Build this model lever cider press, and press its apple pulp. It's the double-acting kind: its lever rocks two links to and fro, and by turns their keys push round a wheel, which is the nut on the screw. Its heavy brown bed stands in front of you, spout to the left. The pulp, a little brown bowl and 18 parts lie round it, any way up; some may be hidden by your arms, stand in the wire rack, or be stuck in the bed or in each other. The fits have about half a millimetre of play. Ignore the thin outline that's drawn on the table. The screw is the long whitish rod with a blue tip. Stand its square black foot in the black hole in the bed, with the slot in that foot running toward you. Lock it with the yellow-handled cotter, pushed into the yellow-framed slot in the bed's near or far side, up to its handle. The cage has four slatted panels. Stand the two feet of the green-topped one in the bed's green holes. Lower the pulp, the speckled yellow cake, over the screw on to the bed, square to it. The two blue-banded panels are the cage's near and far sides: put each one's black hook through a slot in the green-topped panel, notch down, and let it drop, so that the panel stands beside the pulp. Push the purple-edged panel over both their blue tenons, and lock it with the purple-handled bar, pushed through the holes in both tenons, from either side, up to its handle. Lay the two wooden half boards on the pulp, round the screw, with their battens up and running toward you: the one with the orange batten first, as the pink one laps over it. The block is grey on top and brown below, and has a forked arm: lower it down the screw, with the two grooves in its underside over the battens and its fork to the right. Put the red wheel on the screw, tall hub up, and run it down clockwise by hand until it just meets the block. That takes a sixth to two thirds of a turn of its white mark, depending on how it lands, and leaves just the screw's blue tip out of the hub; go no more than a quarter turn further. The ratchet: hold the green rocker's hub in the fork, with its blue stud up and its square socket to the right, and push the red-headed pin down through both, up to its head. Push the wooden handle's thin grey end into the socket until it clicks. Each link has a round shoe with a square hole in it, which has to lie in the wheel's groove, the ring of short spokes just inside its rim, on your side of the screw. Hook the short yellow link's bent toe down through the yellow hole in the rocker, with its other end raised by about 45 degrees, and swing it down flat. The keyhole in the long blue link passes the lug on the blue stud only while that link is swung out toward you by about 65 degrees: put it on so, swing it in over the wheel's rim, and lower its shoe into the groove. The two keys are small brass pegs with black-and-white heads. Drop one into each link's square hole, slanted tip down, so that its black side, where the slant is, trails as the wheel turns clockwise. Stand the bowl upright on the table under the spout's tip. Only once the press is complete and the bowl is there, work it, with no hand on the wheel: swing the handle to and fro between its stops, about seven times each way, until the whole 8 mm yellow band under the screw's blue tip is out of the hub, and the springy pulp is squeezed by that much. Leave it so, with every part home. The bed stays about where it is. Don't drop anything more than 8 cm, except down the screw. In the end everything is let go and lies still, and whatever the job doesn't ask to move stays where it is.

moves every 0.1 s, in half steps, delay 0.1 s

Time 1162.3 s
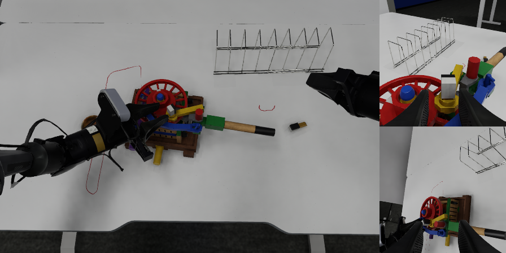C566 R551636336441559555568573494033 L481678340582524552554497416028

R524552545454520496500 L483496479
R524558541456522496500 L493500488
R524562537456522494500 L498500492
R524568533456524494500 L496500492
R523572529458524494500 L496500494
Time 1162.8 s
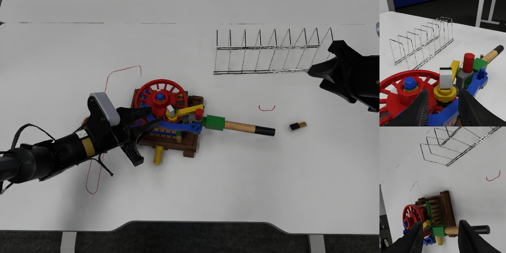C566 R556647345450575542565565461033 L479677338582524551553496416028

R521578525458524492500 L498502494
R521582521458524492500
R521584515457526490500
R521586513459526488500
R522588509461526486500
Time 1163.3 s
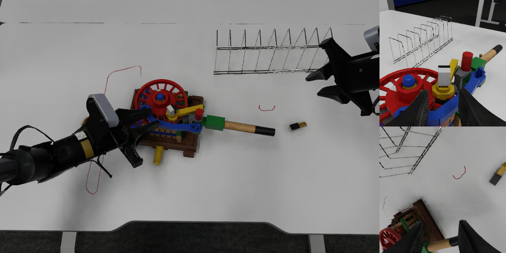C566 R561665349460588526559546433033 L479678337582525551554495416028

R522590507461526484500
R516562503473518487500
R516560503475516487500
R518568503473518485500
R512556501477516487500
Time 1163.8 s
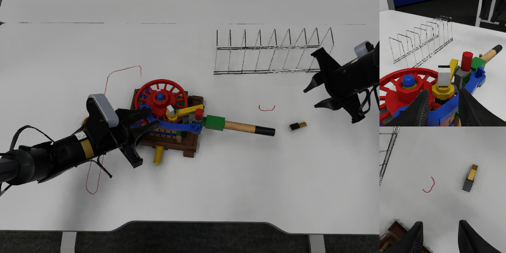C566 R564678350469594513551528419033 L479678337582525551554495416028

R516560499477516485500
R516558501479516483500
R516558501479516483500
R512542499485510489500
R510534500487508489500
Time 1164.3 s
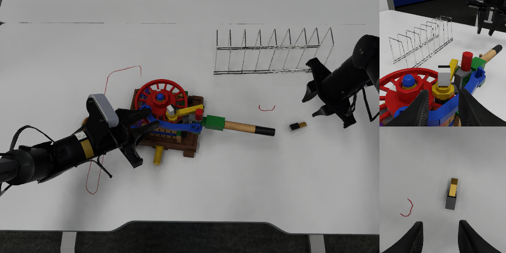C566 R567691350479598501543510410033 L479678337582525551554495416028

R510530502489506488500
R508530502489508488500
R508528500490506490500
R508524498492506492500
R506522498492504492500
